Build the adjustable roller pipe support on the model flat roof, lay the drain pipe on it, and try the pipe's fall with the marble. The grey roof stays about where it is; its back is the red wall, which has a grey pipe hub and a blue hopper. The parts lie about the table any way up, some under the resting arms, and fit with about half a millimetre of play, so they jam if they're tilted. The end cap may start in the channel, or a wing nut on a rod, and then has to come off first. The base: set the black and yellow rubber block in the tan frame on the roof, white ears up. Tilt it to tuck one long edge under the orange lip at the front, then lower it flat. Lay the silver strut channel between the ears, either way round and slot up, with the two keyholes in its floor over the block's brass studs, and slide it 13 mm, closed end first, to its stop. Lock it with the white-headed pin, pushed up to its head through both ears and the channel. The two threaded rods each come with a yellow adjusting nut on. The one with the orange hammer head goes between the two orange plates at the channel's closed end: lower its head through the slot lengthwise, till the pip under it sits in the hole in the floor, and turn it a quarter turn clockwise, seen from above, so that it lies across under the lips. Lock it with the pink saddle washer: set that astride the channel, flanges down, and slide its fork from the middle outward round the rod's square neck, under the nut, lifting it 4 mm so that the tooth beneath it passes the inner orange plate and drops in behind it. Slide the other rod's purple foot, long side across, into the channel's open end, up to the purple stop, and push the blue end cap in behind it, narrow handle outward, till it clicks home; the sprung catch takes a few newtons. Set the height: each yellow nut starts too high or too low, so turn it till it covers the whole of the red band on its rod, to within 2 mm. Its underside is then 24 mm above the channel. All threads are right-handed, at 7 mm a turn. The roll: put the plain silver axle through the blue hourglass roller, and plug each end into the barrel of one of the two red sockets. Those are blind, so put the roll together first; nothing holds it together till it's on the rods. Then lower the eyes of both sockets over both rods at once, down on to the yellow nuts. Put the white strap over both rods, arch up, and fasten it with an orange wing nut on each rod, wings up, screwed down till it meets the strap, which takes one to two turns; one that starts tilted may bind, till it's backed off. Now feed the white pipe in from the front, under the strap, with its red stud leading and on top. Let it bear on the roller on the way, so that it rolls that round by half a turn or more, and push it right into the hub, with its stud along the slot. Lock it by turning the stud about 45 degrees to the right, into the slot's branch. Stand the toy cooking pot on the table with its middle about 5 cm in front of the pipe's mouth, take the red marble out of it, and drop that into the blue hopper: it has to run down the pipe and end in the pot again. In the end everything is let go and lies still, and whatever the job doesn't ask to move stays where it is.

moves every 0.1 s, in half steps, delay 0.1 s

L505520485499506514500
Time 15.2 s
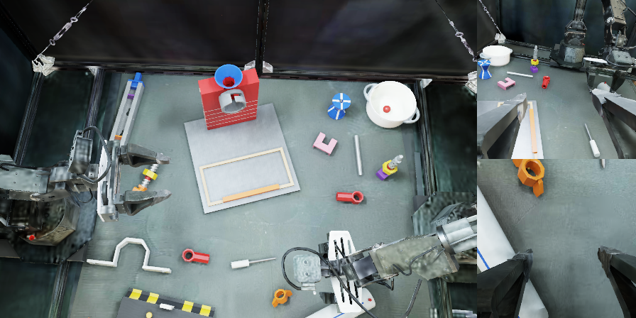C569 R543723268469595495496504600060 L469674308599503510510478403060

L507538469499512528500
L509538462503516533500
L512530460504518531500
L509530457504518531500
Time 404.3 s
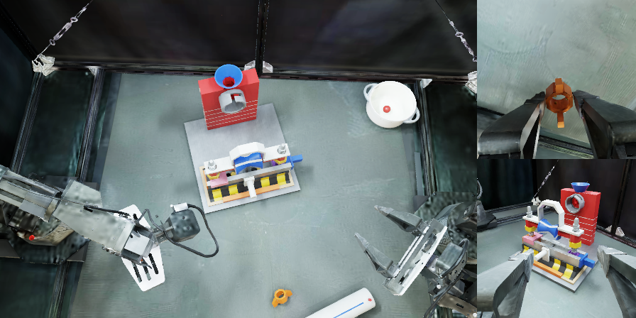C569 R558682290422496563563496578059 L453707276499600500546500411024

L504502502
hold
hold
hold
hold
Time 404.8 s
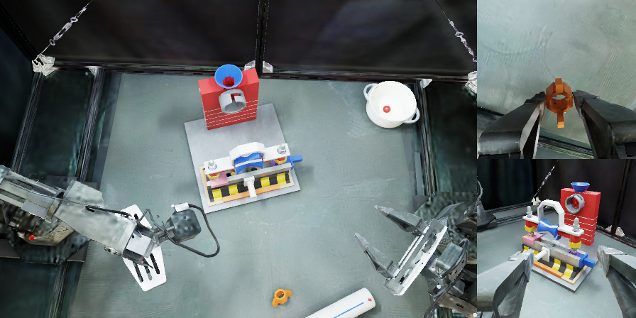C569 R558682290422496563563496578059 L453707276499600500546500411024

hold
L507496510501482499490
L515490516501466499490
L520486522500458500490
L519486524500458500490
L519486524500456500490
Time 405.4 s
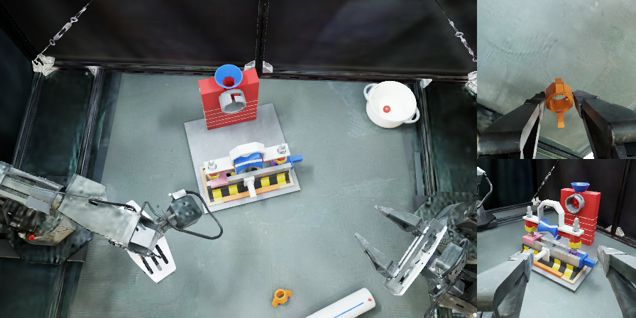C569 R558682290422496563563496578059 L456705279499600500566500425024

L517486522500456500490
L519484521500458500490
L519484521500458500490
L517486522500458500490
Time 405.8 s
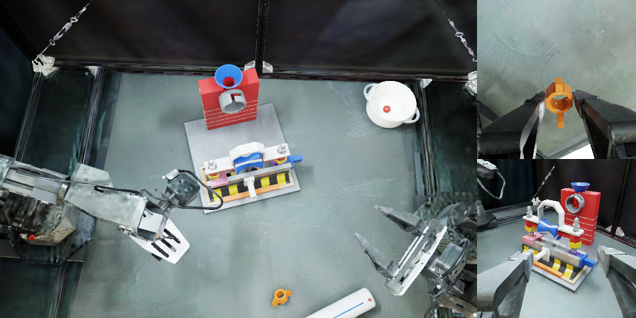C569 R558682290422496563563496578059 L459703282500600500582500443024

L517486522500458500490
L517484525500458500490
L519482524500456500490
L517484525500456500490
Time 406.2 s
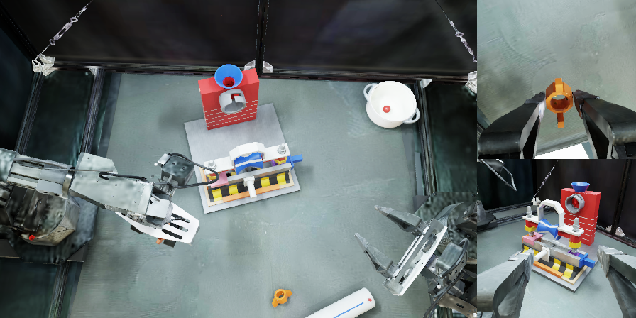C569 R558682290422496563563496578059 L463699287500600500596500472024

L516484523500458500490
L516484523500458500490
L517482525500458500490
L517482525500458500490
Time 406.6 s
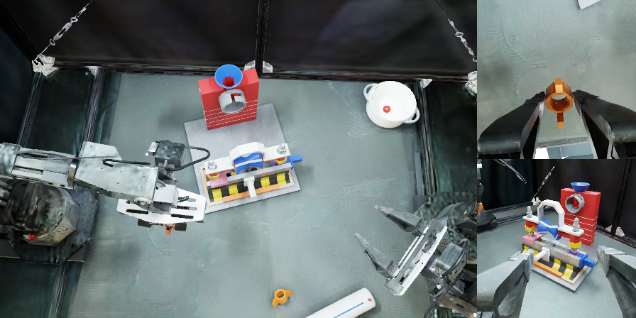C569 R558682290422496563563496578059 L466697290501600500600499496024

L517482525500458500490
L517484525500456500490
L517484525500456500490
L517484525499458499490
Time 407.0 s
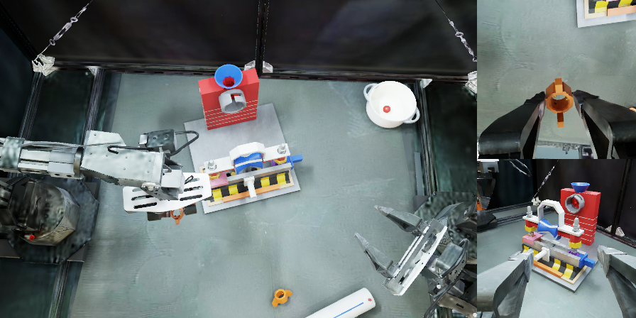C569 R558682290422496563563496578059 L470694295501600500596499527024

L516484526499458499490
L516482526497458500490
L517484525499458501490
L517486525499458501490
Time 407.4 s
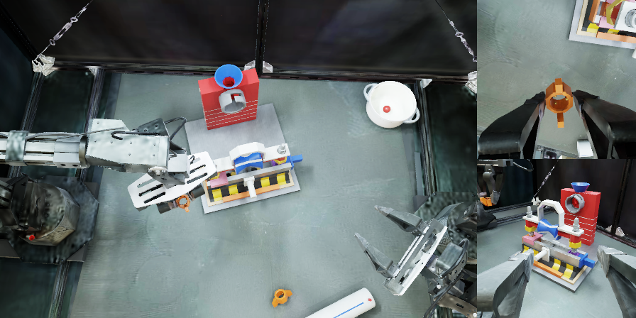C569 R558682290422496563563496578059 L473691300502600500587499550024

L516488523500458500490
L516486526499456499490
L516488526500456500490
L516488526500456500490
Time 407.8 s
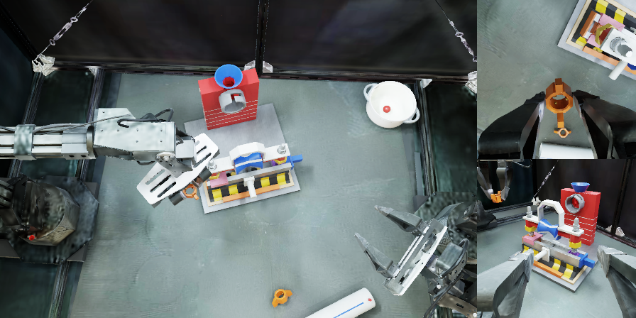C569 R558682290422496563563496578059 L477689305502600500567498574024

L516490526500458500490
L516492529497458500490
L516492529499458501490
L514492530499458499490
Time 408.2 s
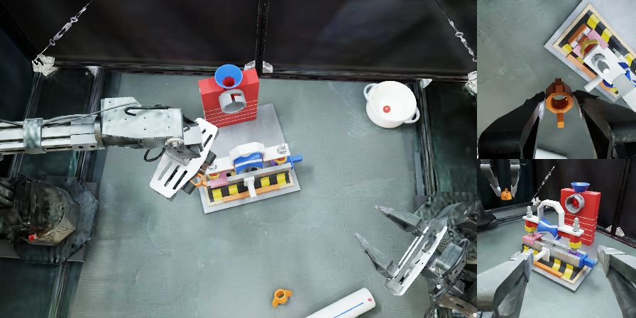C569 R558682290422496563563496578059 L480687310502600500543499590024

L514492528499458499490
L516494529500458500490
L516496529499458501490
L517496531499458499490
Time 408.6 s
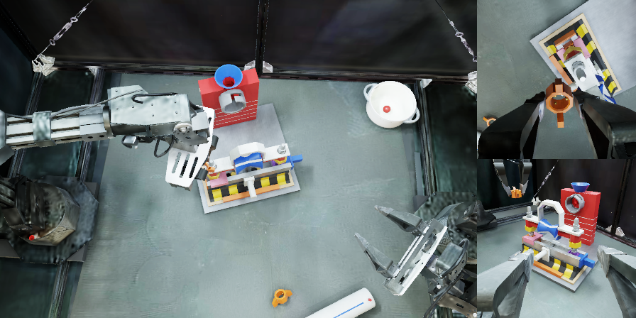C569 R558682290422496563563496578059 L483687315502600501521499598024

L517492533499458499490
L512492522500472497490
L506504513499480499490
L505512509499482499490
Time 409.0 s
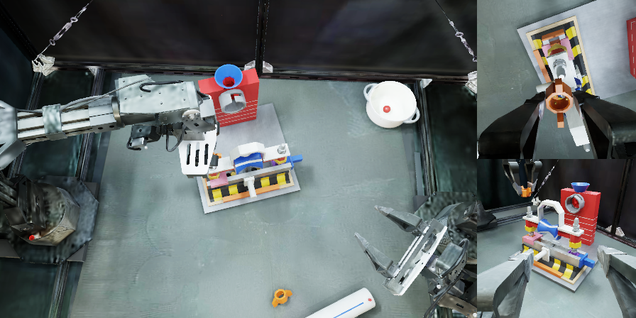C569 R558682290422496563563496578059 L486687321503600501497499600024

L504516510497484500490
L498516504499490501490
L496518498
L492520494
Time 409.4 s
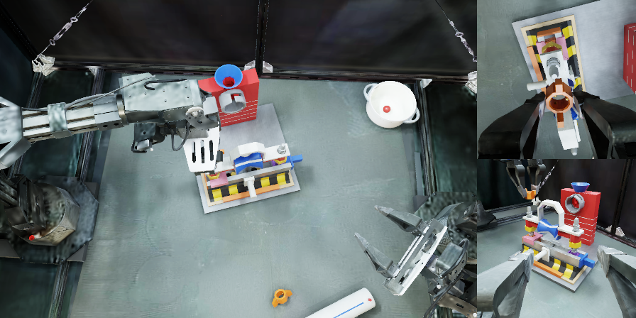C569 R558682290422496563563496578059 L487689323503600501489499599024

L490522492498500504490
L492520494
L492514497
L493508495
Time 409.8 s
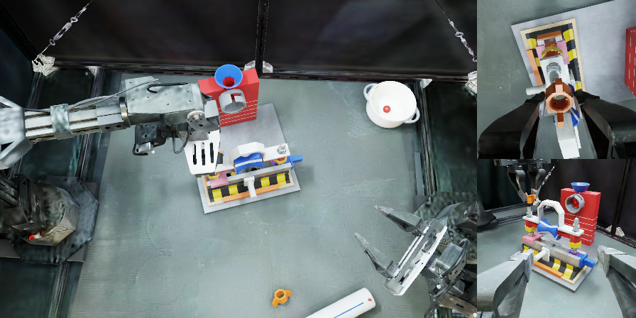C569 R558682290422496563563496578059 L487691323502600501489499599024

L493506495
L492506494
L492506494
L493504495
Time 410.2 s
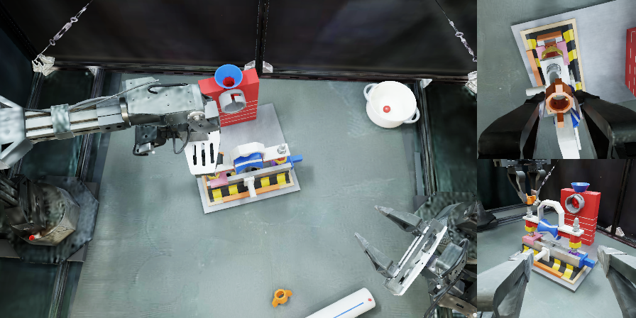C569 R558682290422496563563496578059 L486692323502600501489499599024

L496500496
L499498496
L497498497
hold
hold
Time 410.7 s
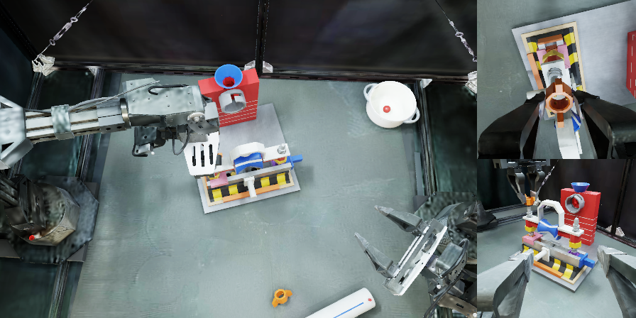C569 R558682290422496563563496578059 L486693323501600501489499599024

hold
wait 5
L503506497
L504512499499500499490
L504516499
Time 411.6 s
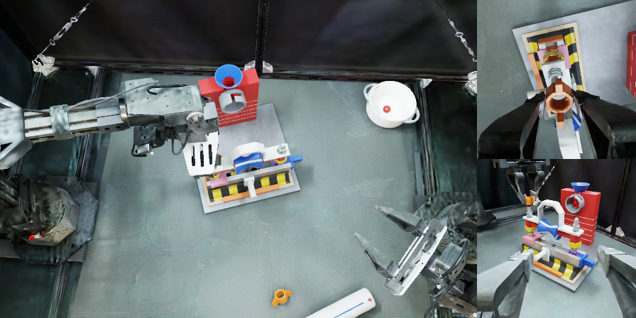C569 R558682290422496563563496578059 L486693322502600500489500599024

L501520499
L501518499
L503518500500498500490
L501520501
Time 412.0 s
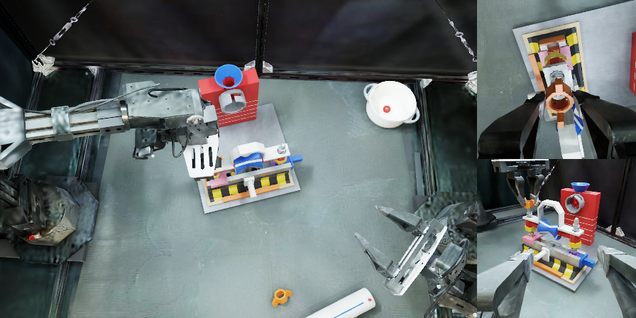C569 R558682290422496563563496578059 L486695322503600500488500599024

L501514501
L501510501
L501508501
L500506500
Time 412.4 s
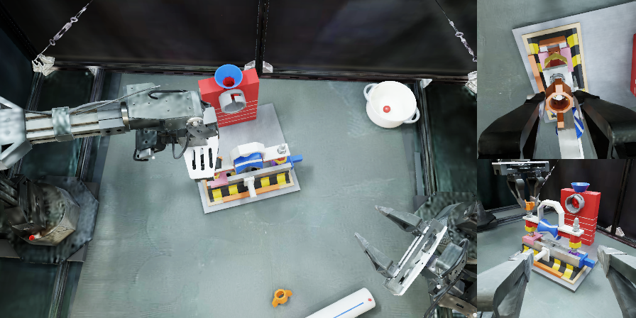C569 R558682290422496563563496578059 L486696322503600500488500599024

L503506500
L501504501
L501504501
L501504501
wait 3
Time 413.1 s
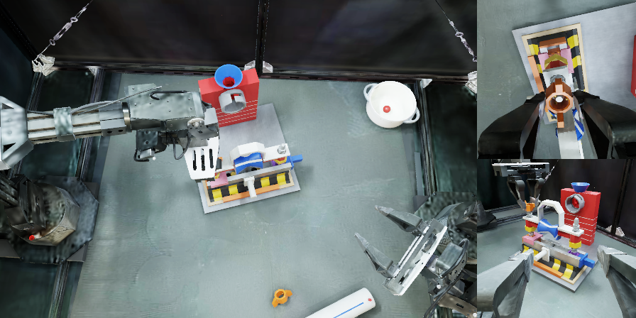C569 R558682290422496563563496578059 L486697322502600500488500599024

hold
L501504501
L503506500
L503508500
L500510500
L497512500
L496510498
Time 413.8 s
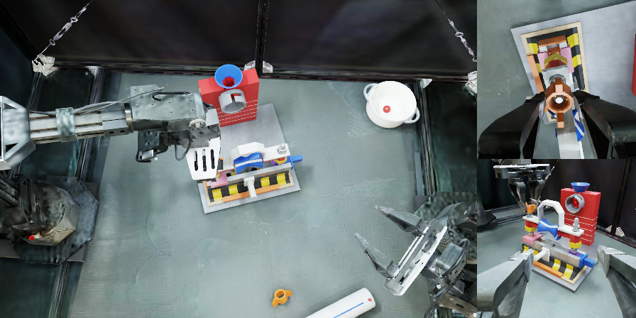C569 R558682290422496563563496578059 L487698322503600500488500599024

L496510498
L496508498
L494508500
L494508500
L494510500
L493510498
L493510498
L494508500
L494500500
L494496500
L494496500
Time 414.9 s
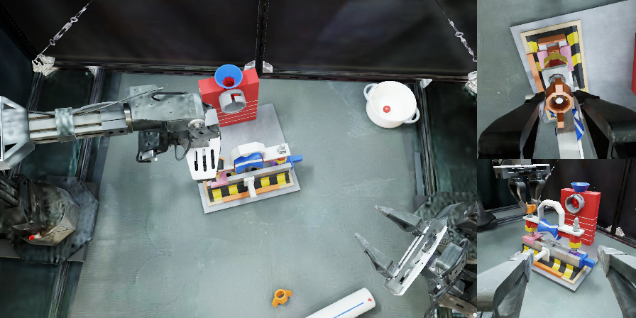C569 R558682290422496563563496578059 L486698322503600500488500599024

L494496500
L497496500
L497496500
L497496500
L497496500
L497496500
L497496500
L499496499
L499496501
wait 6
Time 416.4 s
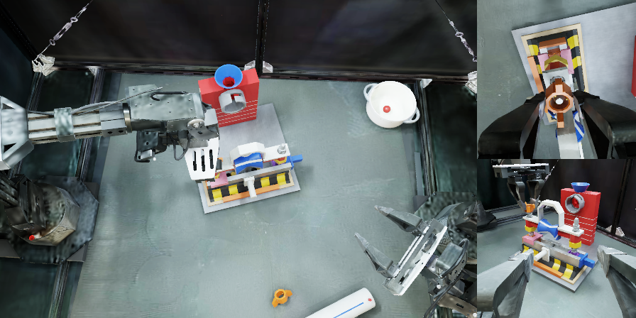C569 R558682290422496563563496578059 L486697322502600500488500599024

L497504500500502503490
L494510497
L494510497
L499510499
L503506500499500499490
L506506500
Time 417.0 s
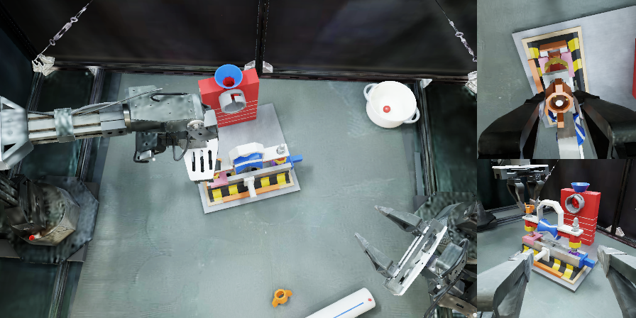C569 R558682290422496563563496578059 L485698322502600500488500599024

L506506500
L503504500
L503504500
L503506500
L504506502
L503506500
L503504500
L501504501
hold
